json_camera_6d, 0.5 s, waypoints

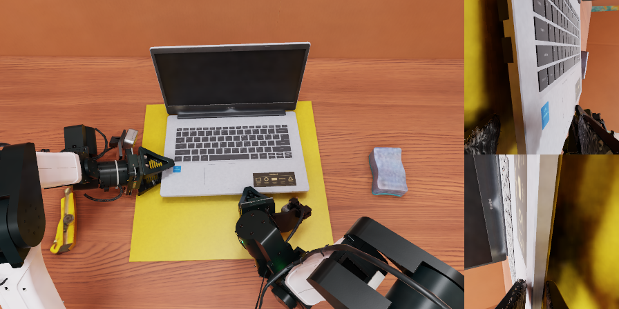R 37 87 758, -19 -56 80, 8 81 59, 12. L -149 34 791, 91 -6 41, 33 -51 -80, 59. Camera 753, -1 -47 -88
{"right": {"position": [0.037, 0.087, 0.758], "rotation": [0.979, -0.172, 0.110, 0.076, 0.807, 0.585], "gripper": 0.012}, "left": {"position": [-0.149, 0.034, 0.791], "rotation": [-0.262, -0.858, 0.442, 0.328, -0.510, -0.796], "gripper": 0.059}}

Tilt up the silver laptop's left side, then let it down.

{"right": {"position": [0.037, 0.063, 0.735], "rotation": [0.983, -0.137, 0.121, 0.027, 0.767, 0.641], "gripper": 0.000}, "left": {"position": [-0.141, 0.028, 0.782], "rotation": [-0.277, -0.854, 0.440, 0.352, -0.516, -0.781], "gripper": 0.013}}
